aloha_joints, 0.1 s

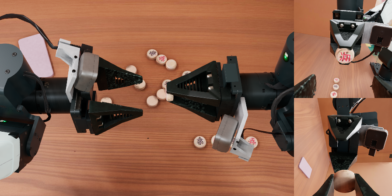R joints 16 73 30 33 -76 -94, 227 -19 250, -1 100 -4, 8 4 100, 23. L joints -10 75 24 50 80 -7, 226 44 244, 2 -100 0, -99 -2 13, 57. Camera -7 20 707, 44 1 -90, 1 -100 0
[-0.170, 1.301, 0.424, 0.867, 1.398, -0.125, 0.63, 0.271, 1.266, 0.529, 0.576, -1.325, -1.642, 0.25]

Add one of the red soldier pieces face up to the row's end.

[-0.173, 1.297, 0.424, 0.920, 1.402, -0.134, 0.64, 0.271, 1.258, 0.528, 0.563, -1.327, -1.644, 0.00]
